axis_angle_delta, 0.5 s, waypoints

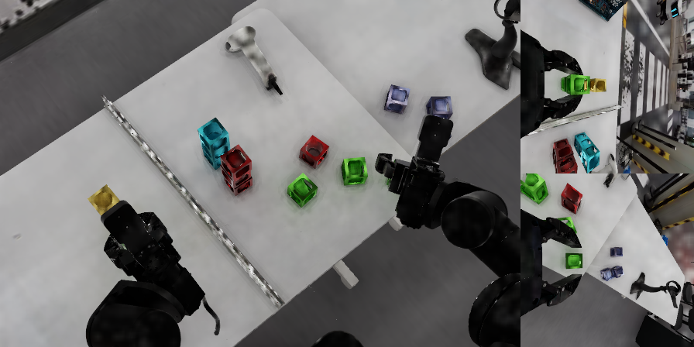R 301 -499 76, 32 -48 -82, -84 -55 -1, 68. L 528 19 144, 71 1 -71, 2 -100 0, 44. Camera 153 16 1167, 28 -23 -93, -64 -77 0

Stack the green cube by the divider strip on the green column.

right position: -0.1 0.2 -0.3; rotation: -0.01 0.94 -0.34 0.5; gripper: 6.8
left position: 0.0 0.0 -0.1; rotation: 0.77 0.11 -0.63 0.1; gripper: 0.0
